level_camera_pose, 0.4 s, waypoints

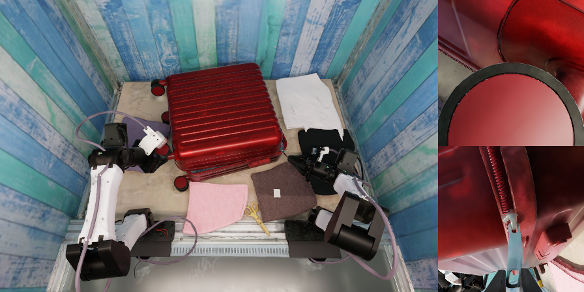R 253 815 406, -82 21 53, 6 96 -29, 8. L -223 750 395, 47 76 45, 69 0 -72, 56. Camera 947, -2 87 50, 100 2 0
R563704351418521553506596471008 L444687349547576545569500428056

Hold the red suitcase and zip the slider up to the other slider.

R568702364433549556525586455000 L444688348547577544569499428027
